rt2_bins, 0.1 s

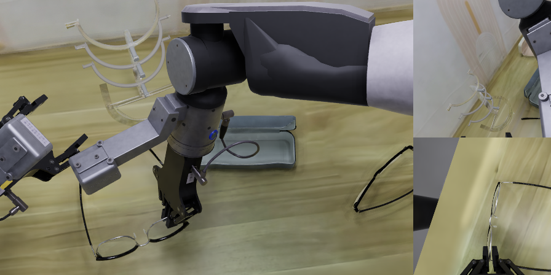R 307 60 122, -39 25 -89, 90 33 -30, 5. L 422 182 223, 71 -52 -48, -71 -56 -44, 62. Camera 110 41 850, 39 -6 -92, -16 -99 0

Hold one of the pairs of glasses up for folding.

0 126 121 135 126 129 116 255 125 127 130 141 109 122 21
